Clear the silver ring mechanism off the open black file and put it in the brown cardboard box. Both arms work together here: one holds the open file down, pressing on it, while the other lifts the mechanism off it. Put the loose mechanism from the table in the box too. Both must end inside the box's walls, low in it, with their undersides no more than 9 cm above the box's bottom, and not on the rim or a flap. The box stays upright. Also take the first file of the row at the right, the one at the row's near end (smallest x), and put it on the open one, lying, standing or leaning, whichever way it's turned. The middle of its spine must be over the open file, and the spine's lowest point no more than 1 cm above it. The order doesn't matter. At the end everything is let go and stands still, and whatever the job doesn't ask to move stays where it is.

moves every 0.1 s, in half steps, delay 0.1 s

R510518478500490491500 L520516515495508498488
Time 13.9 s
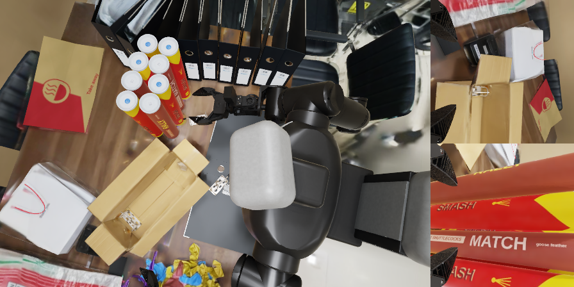C579 R470727333405529512513502599093e617697311 L423725176439558554566500575093e536714167

R521536455502480484500 L542532529489514496488
R538556428500468476492e520466568 L573556550484524494478
R551572409501460469492e515464581 L592568562482530495484
R562576395502454466490 L606574568486534493478e601462481
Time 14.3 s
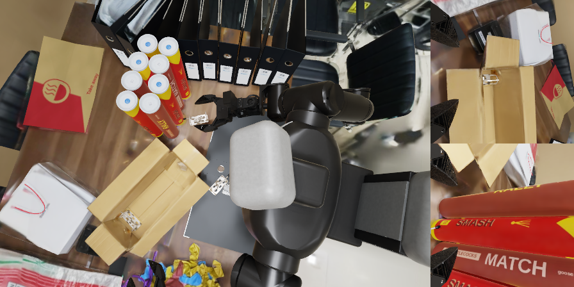C579 R475736322409542497497501600090e618693318 L433732183446564556575505566076e545713167

R566570393500454467493 L612574568488534492484e599448471
R569562390498454470492 L617574565491536491478
R568554384497454473495 L618570572498536490484
R565544378495454478493 L612570577506534493478e560448477
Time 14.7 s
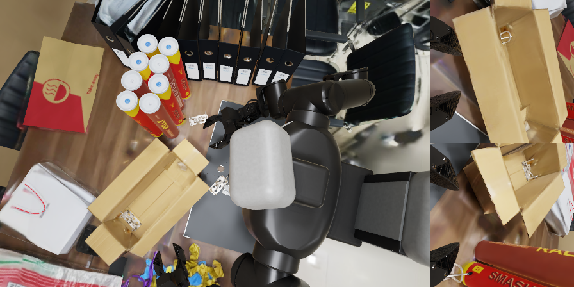C579 R489751300427561469465506594080e617689333 L454746197464569562589506545052e562705164

R560532372493454484495 L607570581511534495484e546448466
R558528375492458486500 L605572577515534493477
R553526379491462491500 L597570579519530494484
R538522406493472494500 L570570558515518495478e499486478
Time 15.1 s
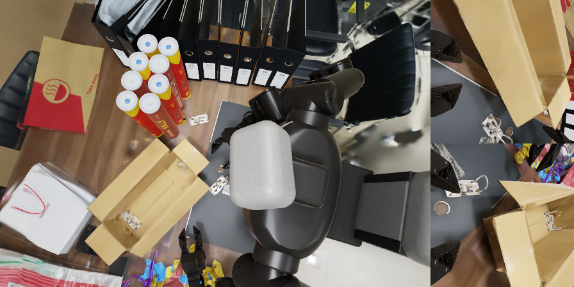C579 R501757276447566447440516579074e610691342 L474758213481564574597502523028e570697160

R529522428496480495500 L551568540510510498485e493488475
R514512463499490498500 L537560518504506498481
R505504487 L524552509502502499488
L508540503500500500495
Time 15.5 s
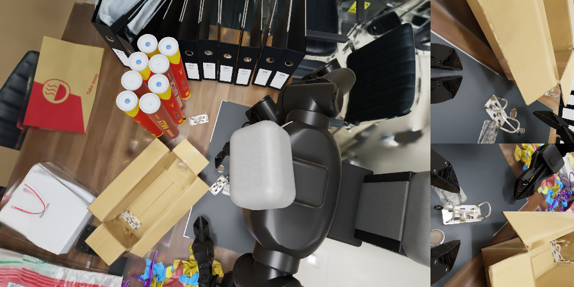C579 R506761264456566439432519571074e605695343 L483770221487559580599500517003e570696158

L501534502e479502483
L498526501e478498477
L502522499
L501516502
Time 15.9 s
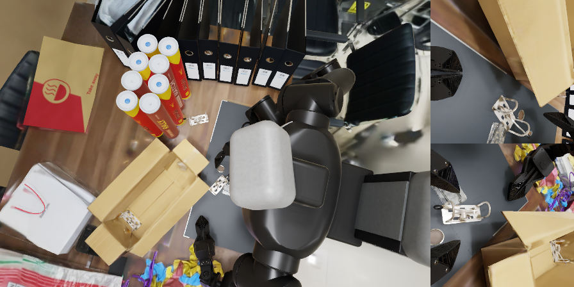C579 R506760264456566440432519571074e605695343 L484777221487559579599500517000e567696156

L498512501
L499510498
L503510497
L503510497
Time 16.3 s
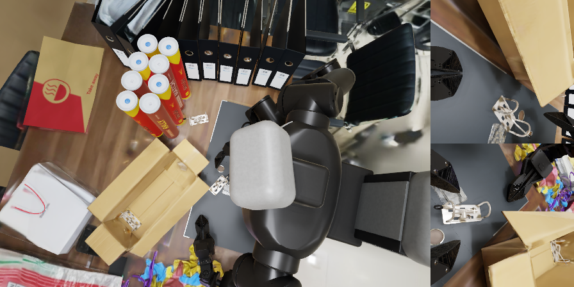C579 R506761264456566440432519571074e604695343 L484777221487558580599500516000e566697156

L503510497
L503510497
L503510497
L502510495
L502510495
L502510495
L502510495
L504510494
L504510494
L502510495
R500512476499492498500 L502510495
R499522454499482498500 L504510494
R491534451500484500500 L504510494
R484544461500492500500 L502510495
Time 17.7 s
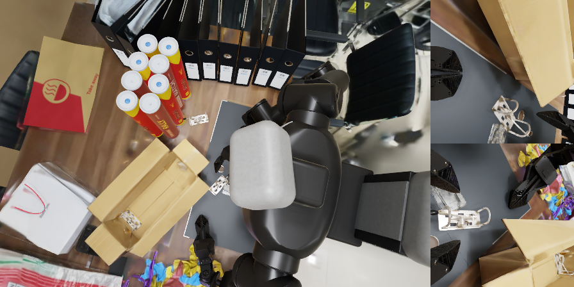C579 R506764259461567437427520566074e600699342 L483777222486558580599501516000e566697156

R484542470 L502510495
R484536479502498499500 L504510494
R487528486 L504510494
R490522487 L502510495
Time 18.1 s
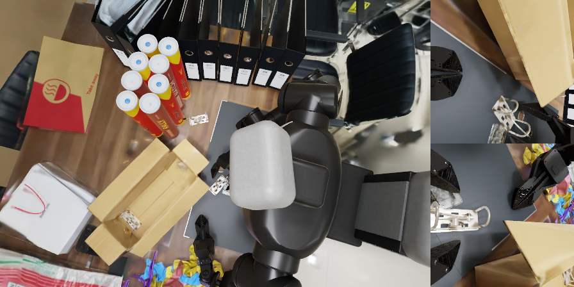C579 R503772253463568436426519564074e595704338 L483777222486558580599501516000e566697156

R495512494501500502460 L502510495
R497502497501500502460 L504510494
R499500498500500500460 L504510494
R500500500500500500460 L502510495
